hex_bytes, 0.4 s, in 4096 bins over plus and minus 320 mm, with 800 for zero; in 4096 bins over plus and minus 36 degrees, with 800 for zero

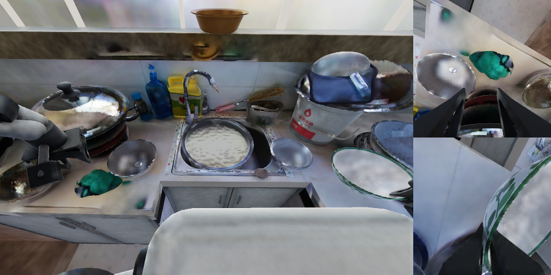R 517 387 160, -7 93 37, -39 -37 84, 7. L -356 341 233, -3 100 7, -90 0 -43, 45. Base. Camera 533, 0 72 70, 100 -1 0

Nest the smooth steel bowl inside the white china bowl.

8AF6C57DF7097BDA2DFFF8008008008008008007EB800800800
